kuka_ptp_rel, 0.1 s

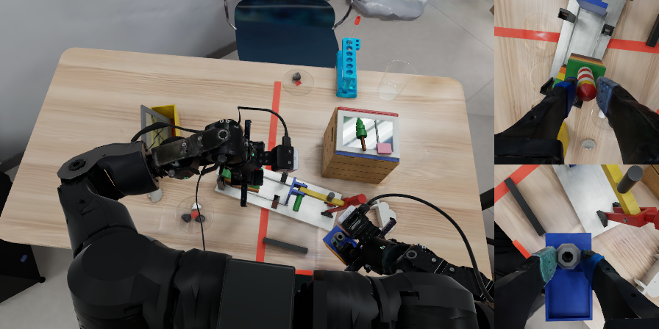R joints -3 79 -57 117 42 -4 -12, 161 -152 115, 36 44 -82, 77 -64 -1, 22. L joints -54 -35 71 108 -53 -20 76, 262 38 181, 16 -25 -95, -99 -8 -15, 17. Camera -6 22 863, 38 5 -92, 13 -99 0

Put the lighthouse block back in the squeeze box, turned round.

R: GRIP(0.0)
L: PTP_REL {A1 0.44, A2 1.69, A3 1.25, A4 -2.44, A5 2.08, A6 -1.28, A7 -1.99}
L: GRIP(0.0)
